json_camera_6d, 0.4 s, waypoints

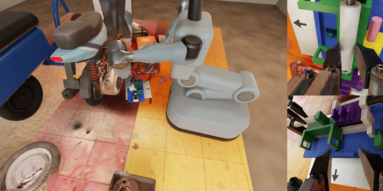R 28 -262 1363, -60 80 5, -29 -27 92, 33. L -78 -79 1277, 21 29 93, -96 25 14, 17. Camera 1126, 0 -65 -76
{"right": {"position": [0.028, -0.262, 1.363], "rotation": [-0.749, -0.534, -0.393, -0.288, -0.272, 0.918], "gripper": 0.033}, "left": {"position": [-0.078, -0.079, 1.277], "rotation": [0.193, 0.922, -0.334, -0.959, 0.250, 0.136], "gripper": 0.017}}

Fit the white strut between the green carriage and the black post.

{"right": {"position": [0.027, -0.262, 1.363], "rotation": [-0.749, -0.534, -0.393, -0.288, -0.272, 0.918], "gripper": 0.033}, "left": {"position": [-0.080, -0.085, 1.280], "rotation": [0.185, 0.941, -0.284, -0.960, 0.235, 0.152], "gripper": 0.000}}
